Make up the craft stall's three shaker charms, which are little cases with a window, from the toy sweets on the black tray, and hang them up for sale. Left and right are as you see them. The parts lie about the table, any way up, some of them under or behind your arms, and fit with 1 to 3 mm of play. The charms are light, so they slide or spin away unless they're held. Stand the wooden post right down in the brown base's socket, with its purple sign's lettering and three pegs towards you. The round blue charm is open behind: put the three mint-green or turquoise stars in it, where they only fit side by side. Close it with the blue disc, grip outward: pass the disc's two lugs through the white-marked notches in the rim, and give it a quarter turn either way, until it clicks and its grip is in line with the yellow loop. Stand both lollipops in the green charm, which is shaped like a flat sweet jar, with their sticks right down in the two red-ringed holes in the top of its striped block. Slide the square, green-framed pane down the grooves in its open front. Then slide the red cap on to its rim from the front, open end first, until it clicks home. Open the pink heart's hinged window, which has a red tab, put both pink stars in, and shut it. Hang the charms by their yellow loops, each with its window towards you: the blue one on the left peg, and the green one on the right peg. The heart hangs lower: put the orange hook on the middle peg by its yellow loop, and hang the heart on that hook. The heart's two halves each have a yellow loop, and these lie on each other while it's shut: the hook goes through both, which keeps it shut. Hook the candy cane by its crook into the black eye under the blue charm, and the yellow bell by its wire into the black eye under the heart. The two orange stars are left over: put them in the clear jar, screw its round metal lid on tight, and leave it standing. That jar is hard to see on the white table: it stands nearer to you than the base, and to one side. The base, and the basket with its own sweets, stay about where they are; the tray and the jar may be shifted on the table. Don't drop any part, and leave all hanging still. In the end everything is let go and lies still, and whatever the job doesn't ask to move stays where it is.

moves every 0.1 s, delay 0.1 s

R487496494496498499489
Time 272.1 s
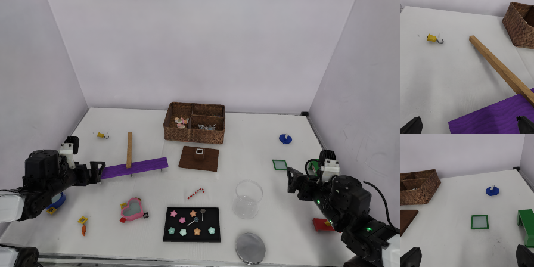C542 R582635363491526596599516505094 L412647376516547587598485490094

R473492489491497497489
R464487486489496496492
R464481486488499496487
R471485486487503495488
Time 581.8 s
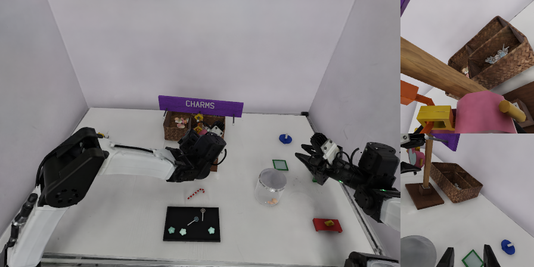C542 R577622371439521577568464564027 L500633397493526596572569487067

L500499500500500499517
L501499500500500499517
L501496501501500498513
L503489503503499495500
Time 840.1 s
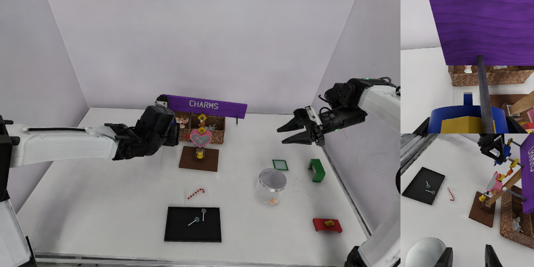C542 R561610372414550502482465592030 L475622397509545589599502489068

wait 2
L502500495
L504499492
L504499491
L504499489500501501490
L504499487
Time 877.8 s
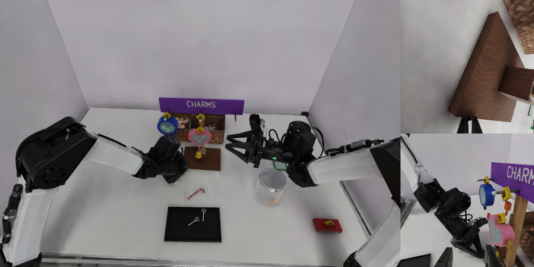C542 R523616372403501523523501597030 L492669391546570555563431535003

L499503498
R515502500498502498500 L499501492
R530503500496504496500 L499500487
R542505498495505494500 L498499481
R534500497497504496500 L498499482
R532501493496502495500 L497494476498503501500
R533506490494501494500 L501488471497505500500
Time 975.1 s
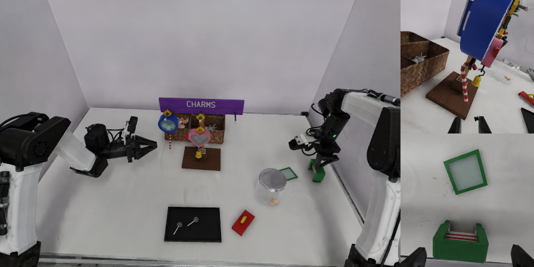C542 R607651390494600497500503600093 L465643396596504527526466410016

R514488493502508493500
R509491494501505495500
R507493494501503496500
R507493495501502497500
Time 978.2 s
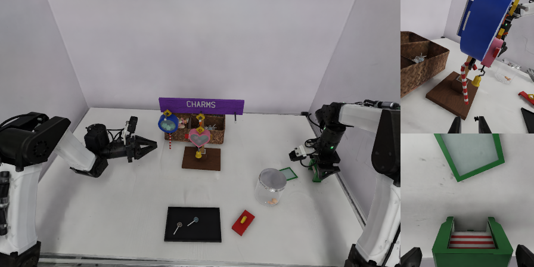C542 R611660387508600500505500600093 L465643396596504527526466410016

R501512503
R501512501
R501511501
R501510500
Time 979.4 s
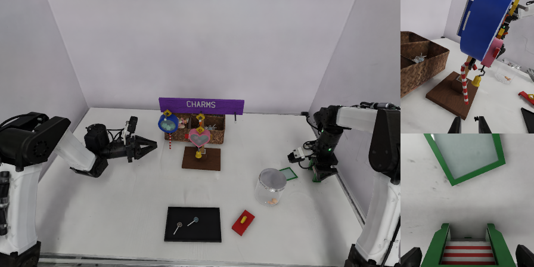C542 R611664387508600499505501600093 L465643396596504527526466410016

hold
R500499501501500500476
R500499501501500500476
R500499501501500500485
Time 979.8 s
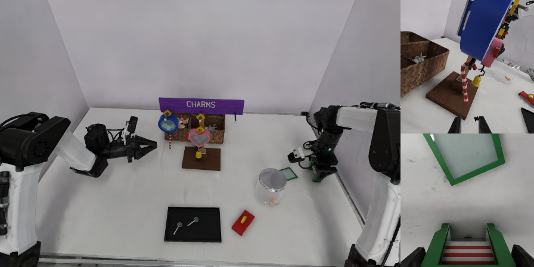C542 R611664387508600499506500600079 L465643396596504527526466410016

hold
R500499499500500500495
R500499499500500500495
R500489499500500500505
R500479500
R500469500
R500460502
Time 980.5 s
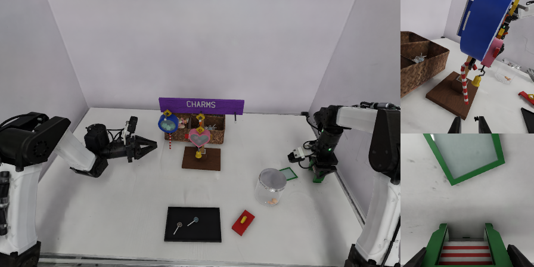C542 R611662387508600498506501600074 L465643396596504527526466410016

R500465502
R500473500
R500480498
R500482500
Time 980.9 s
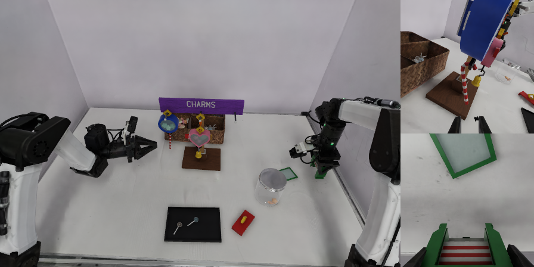C542 R611658387508600497506502600074 L465643396596504527526466410016

R500482502503500499500
R500482503504500499500
R500483504504500499500
R500487503503500500500
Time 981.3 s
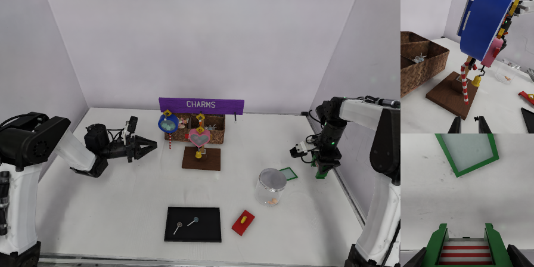C542 R611655387508600499506501600074 L465643396596504527526466410016

R500494502
hold
R499504499
R499504499
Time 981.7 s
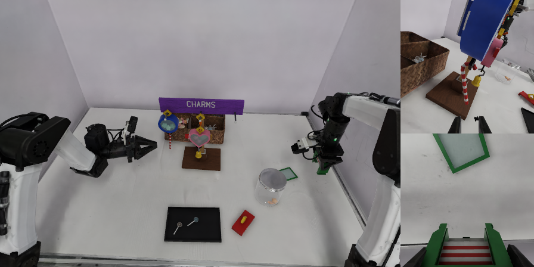C542 R611653388509600501506499600074 L465643396596504527526466410016

R499504500
R499504500
R499504500
R500504500
R499504500
R499504500
R499504500
R498501485499504504500 L508499487503497503510
R496499471499508507500 L515498474506494505510
R495498459499511510500 L519497465509492507507
R494489455501513512500 L524489461513491508511
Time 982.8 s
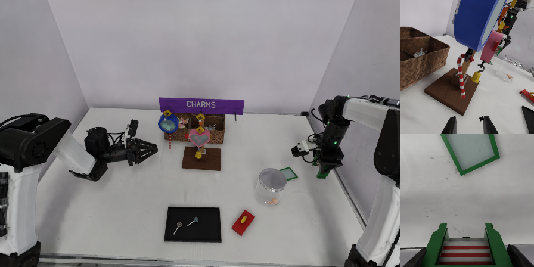C542 R611655381505600495511504599074 L468645389595508529530467410026

R492482457503515513500 L522485466516488509511
R490484462503514513500 L516488472515487509507
R487488460500515514500 L515491473515486509511
R485491458498515515500 L515493473515485510510
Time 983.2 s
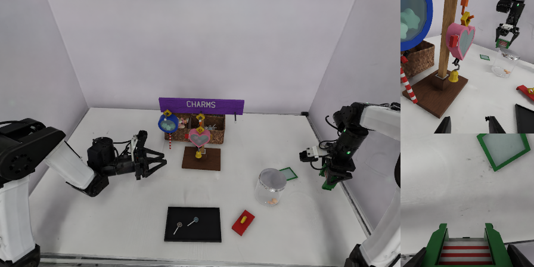C542 R610651369495600498524503597074 L476641377593511536537482409040

R485493460496514514500 L513496476513485509506
R482491459495514514500 L514493475514485510511
R479490459494515515500 L513492476515483510511
R480492462494513514500 L509494480513484509507
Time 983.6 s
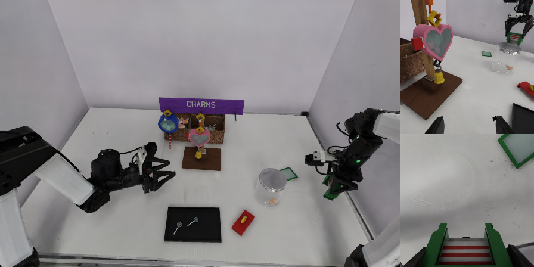C542 R608649358484599496536510593074 L483640366588515546547496412056

R477491461492515515500 L510494479513483510511
R474491462490516515500 L510495480514482511511
R476493467491514514500 L506496485512483510507
R470491467489514515500 L509495481513483510511
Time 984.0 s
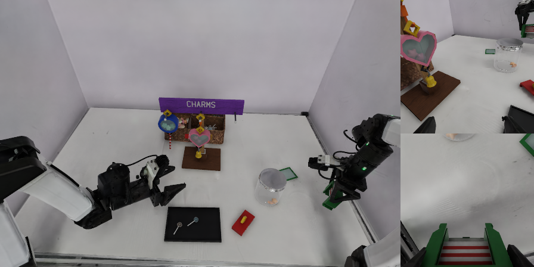C542 R603646349473596492547520586074 L491639355582516554553512416067

R466490467487515515500 L508494483514480511510
R470492473489512513500 L504494490512483509506
R465491473487514513500 L510490487513483509510
R460489474485515514500 L514485490515481509510
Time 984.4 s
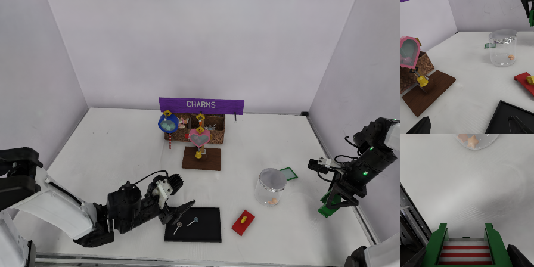C542 R598645343465593489554530578074 L494641347575519563558525423079

R450488474481517515500 L521482487518479510509
R446486476479518516500 L525487480518480512500
R443486481478519515500 L519494486517479515500
R443486485477519514500 L515496491517478515500
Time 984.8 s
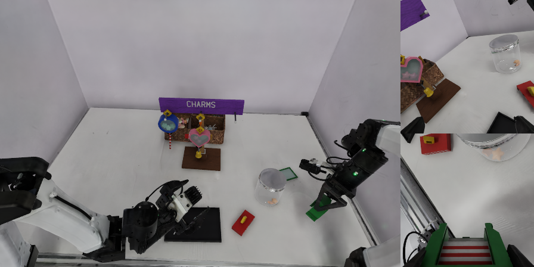C542 R586642339455587481560545566074 L503636340566513574564541435089

R455489489481516512500 L508495497513481512500
R456490492480516511500 L509495496513482511500
R454490496478516510500 L510495495513483512500
R457491498480513509500 L512495494511485510500
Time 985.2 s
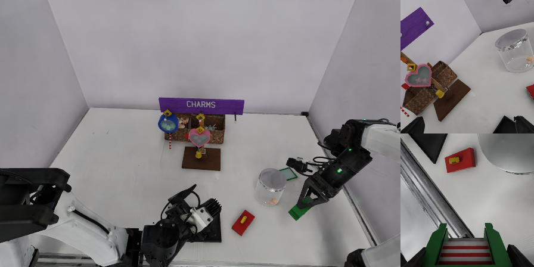C542 R572640336445579473564560548074 L509634337551508585567558454089

R453489503481512509500 L514494492511486510500
R452486510483514509500 L513493492512486510500
R453486512484513509500 L513493493512487510500
R450486512483512509500 L514493491512487509500
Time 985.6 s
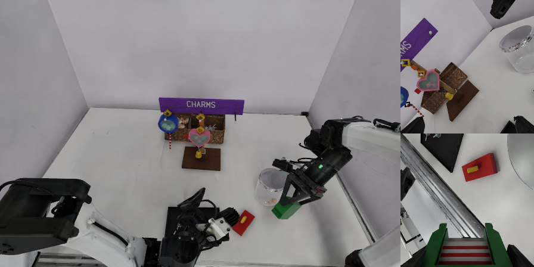C542 R560639336440572465565569531074 L515634334542503591565569468089

R450486513482512508500 L514491491511487509500
R450486514483512508500 L515489491511487508500
R449485514482511507500 L509491493508490505500
R449485515482511507500 L502494496505493503500
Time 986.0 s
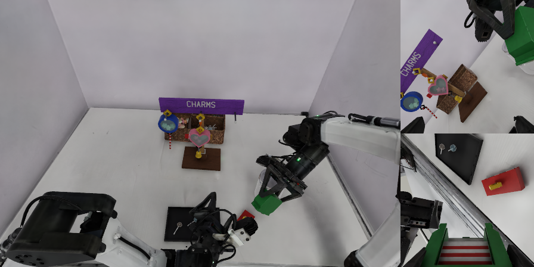C542 R549637339437566460566573517074 L520633332534497594561577480089

R451485515482510507500 L497495498502496501500
R462487511486508507500 L498495499
R468487508487507507500 L500496498
R472487507488506507500 L501497498
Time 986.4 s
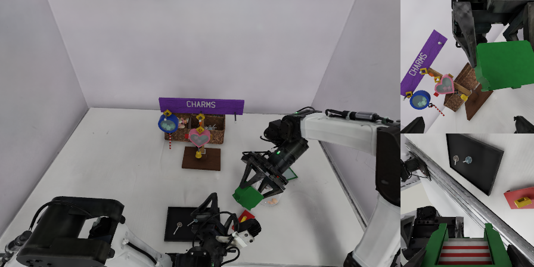C542 R536636343433559456566575501074 L519632332530495595560579485089

R472487507489505507500 L502497498
R473488506490504506500 L502498498
R477488505492503506500 L502500498
R480488504493503506500
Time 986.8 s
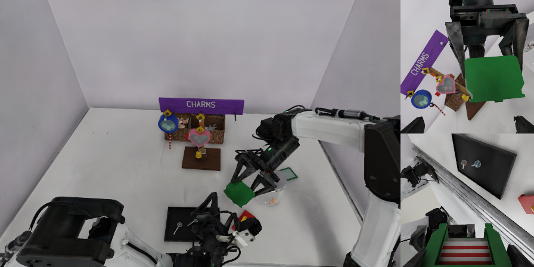C542 R531635345431556454566575492074 L520631331529495596561578486089

R482489503494502507500
R482490503494502507500
R482490503494502507500
R483489502494502506500
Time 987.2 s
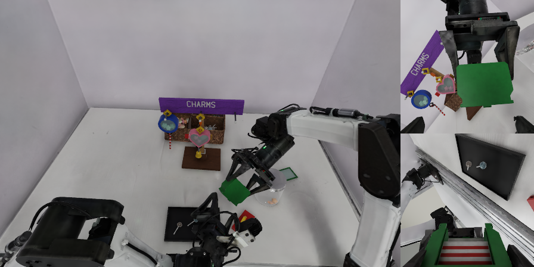C542 R528635346430554452566574487074 L520631331529495596561578486089

R486489501496501506500
R488490501497501506500
R490491500497500507500
R491491500498500507500
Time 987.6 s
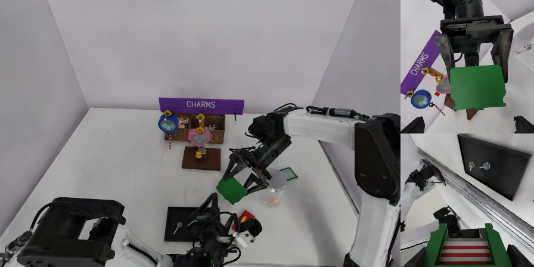C542 R526634346430553452566574485074 L520631331529495596561578486089

R491491500498500507500
R492491500498500507500
R493492500499500506500
R495494500499500504500
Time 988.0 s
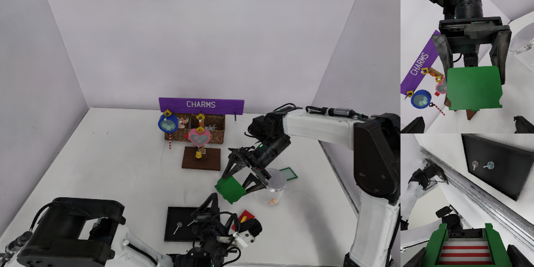C542 R525633346428550452564575484074 L520631331529495596561578486089

R497497500
R498499500
hold
hold
